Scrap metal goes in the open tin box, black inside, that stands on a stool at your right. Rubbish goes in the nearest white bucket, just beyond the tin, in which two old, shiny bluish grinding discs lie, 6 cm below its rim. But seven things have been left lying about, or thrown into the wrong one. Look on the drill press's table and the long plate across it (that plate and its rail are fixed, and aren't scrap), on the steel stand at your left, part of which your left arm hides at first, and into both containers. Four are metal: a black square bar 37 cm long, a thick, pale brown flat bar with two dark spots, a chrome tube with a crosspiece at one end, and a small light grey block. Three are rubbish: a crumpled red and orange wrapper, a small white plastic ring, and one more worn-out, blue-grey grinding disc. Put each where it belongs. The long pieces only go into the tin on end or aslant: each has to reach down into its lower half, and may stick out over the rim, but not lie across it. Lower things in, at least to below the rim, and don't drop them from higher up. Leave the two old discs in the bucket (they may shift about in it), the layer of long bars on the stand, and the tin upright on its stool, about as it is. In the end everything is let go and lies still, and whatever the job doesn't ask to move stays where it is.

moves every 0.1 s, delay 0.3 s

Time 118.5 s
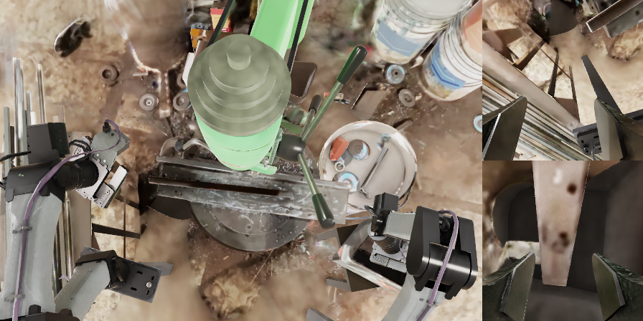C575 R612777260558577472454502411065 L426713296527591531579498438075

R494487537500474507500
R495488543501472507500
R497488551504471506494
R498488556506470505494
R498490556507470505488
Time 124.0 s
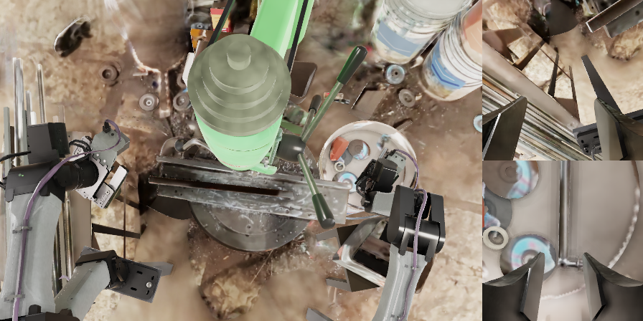C575 R608805315534578552582503443043 L426713296527591531579498438075

R505527506
R505527505
R505521504
R505517504498502500500
R506513504
R506512502
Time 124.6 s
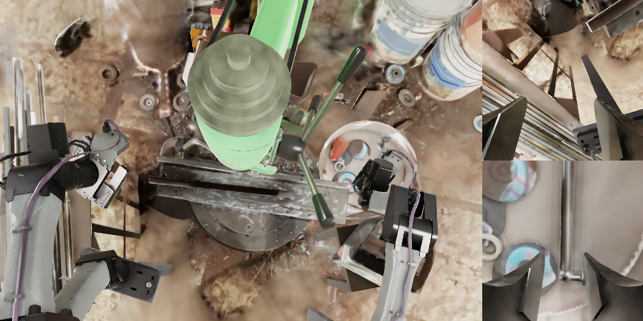C575 R609814318534578552582502443043 L426713296527591531579498438075

R505511500
R505511499
R506510498
R506508499499502500500
R506505498
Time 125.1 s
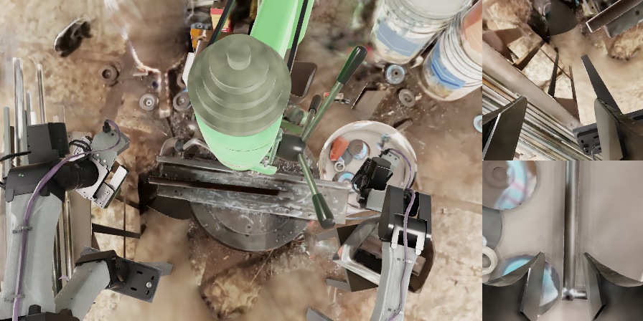C575 R610819320534578552582503443043 L426713296527591531579498438075

R505503497
R505502497
R505502497
R505502497
R505502497
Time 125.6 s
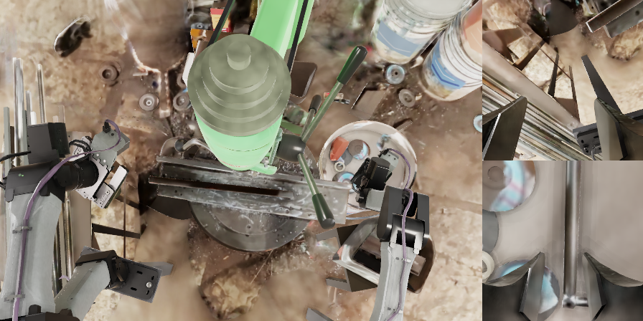C575 R610820321534578552582503443043 L426713296527591531579498438075

R504502497
R503502497
R501502497498501500460
R501502497498501500460
R500502497499501500477
R499502498499500500487
R499502497499500500487
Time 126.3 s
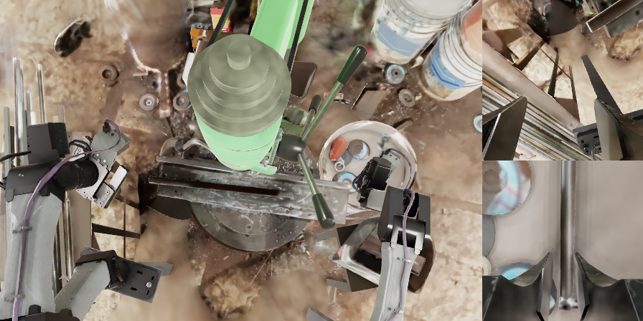C575 R611820321535578552581502442014 L426713296527591531579498438075

R499502497499500500487
R499497498
R499493498
R499482497
R499472497
R500460498
R502448507
R504450515504500499490
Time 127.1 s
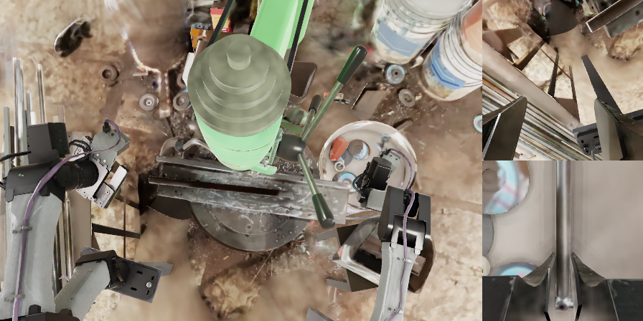C575 R611820318534579550581501442015 L426713296527591531579498438075

R507454524507500498490
R508460527509500497490
R507465525509500497490
R507466524508500497490
R507465525509500497490
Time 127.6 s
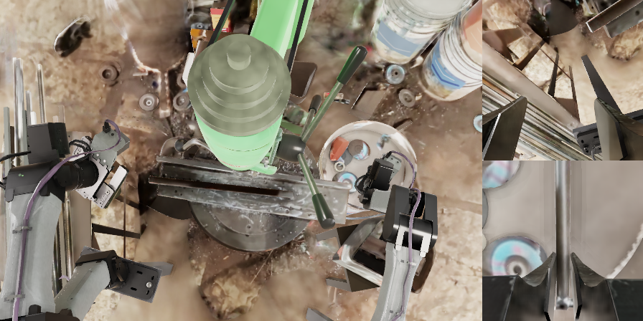C575 R609816314533583545581499442015 L426713296527591531579498438075

R508466525509500497490
R507471523508500497490
R505480518506500498490
R503491510504500499490
R501499503
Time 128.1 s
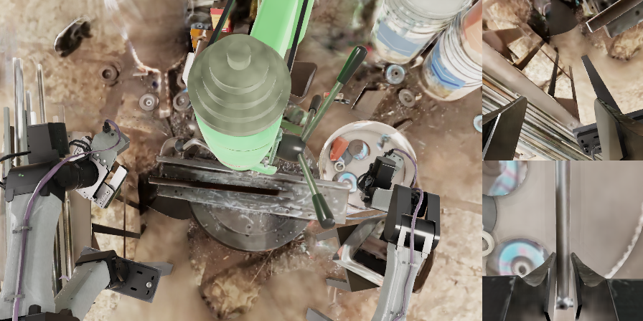C575 R611809318534580549581501442015 L426713296527591531579498438075

hold
hold
hold
R500502499
R500502499
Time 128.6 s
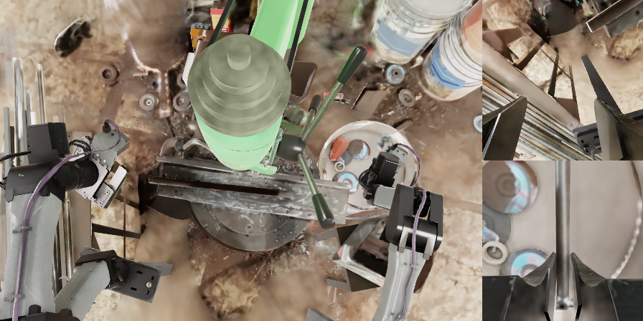C575 R611807320534579551581502442015 L426713296527591531579498438075

R500502499
R499502498
R496495489496505505490
R492488480493510511490
R490477471491515516490
R490466469491518518490
R491460470492519519490
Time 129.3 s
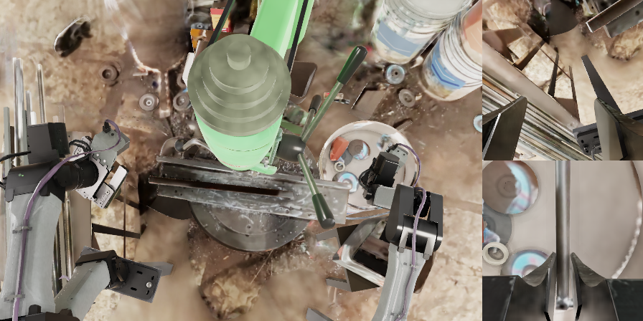C575 R610807318534581549580503440015 L426713296527591531579498438075

R490460469492519520490
R488462466491520521490
R486463462491521521490
R486463460491521521490
R486462460491521521490
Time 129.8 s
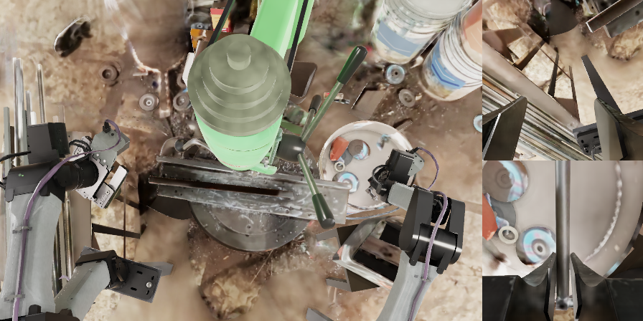C575 R610790312529588538563512423015 L426713296527591531579498438075

R487462461492521521490
R487462460492522521490
R486463458492522521490
R485464458491522521490
R484465458491522521490
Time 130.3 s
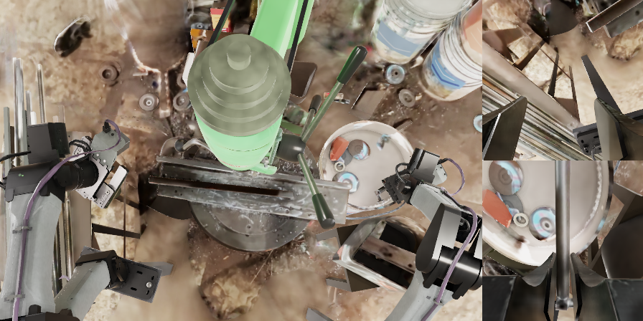C575 R611772304522593529537519409015 L426713296527591531579498438075

R483466458492522521490
R482467457492522522490
R482467456492522522490
R482468458492522522490
R481469458492523522490
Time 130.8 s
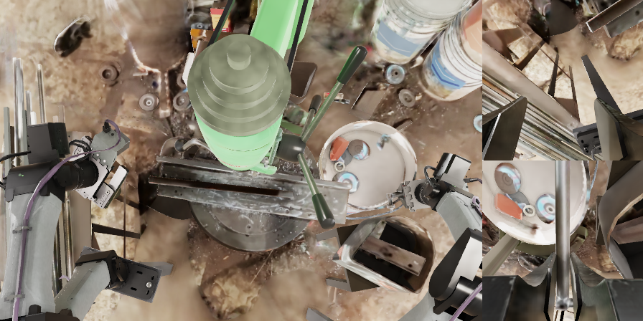C575 R614756296514596523508522403015 L426713296527591531579498438075

R479471459492523522490
R479472459492523523490
R478475460492523523490
R479476461493523523490
R484482468497522520490
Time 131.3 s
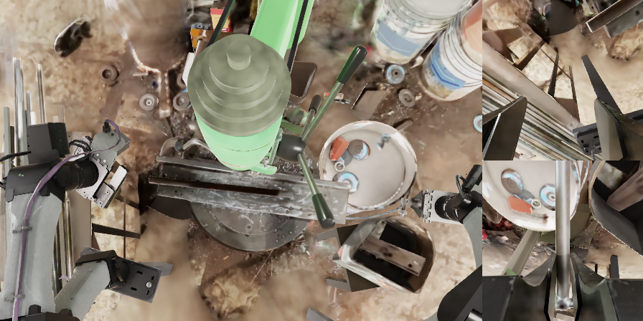C575 R617741286504598520474520406015 L426713296527591531579498438075

R489486476500522518490
R486498479499516516490
R481507482497510515490
R476512484495505514490
R478511487496503512490
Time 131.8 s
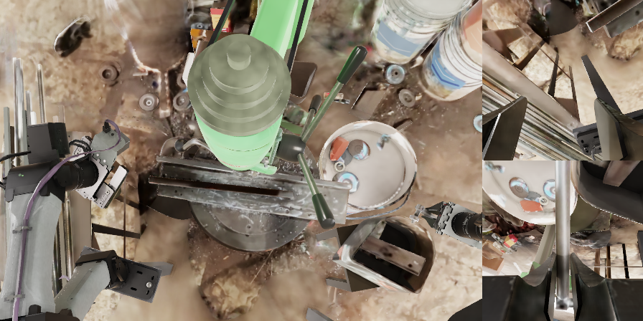C575 R621735280499598522450518416015 L426713296527591531579498438075

R480510488496502511490
R480511487496502511490
R481512487496501511490
R481513487495501512490
R482513487495501512490
